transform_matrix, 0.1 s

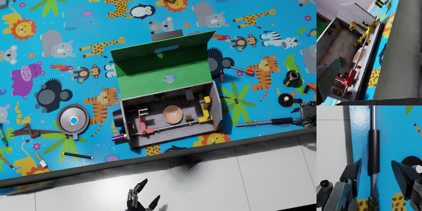R 450 -519 301, 20 34 -92, 98 -9 18, 45. L 280 70 306, 67 -74 -11, -52 -35 -78, 99. Camera 105 84 1605, 35 -6 -93, -17 -99 0
right matrix: 0.022 0.980 0.198 0.450 0.936 -0.090 0.340 -0.519 0.351 0.177 -0.919 0.301; gripper: 0.045
left matrix: -0.532 -0.522 0.666 0.280 -0.578 -0.351 -0.737 0.070 0.619 -0.777 -0.115 0.306; gripper: 0.099

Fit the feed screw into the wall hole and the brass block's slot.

right matrix: 0.017 0.982 0.188 0.451 0.942 -0.078 0.325 -0.526 0.334 0.172 -0.927 0.300; gripper: 0.046
left gripper: 0.100
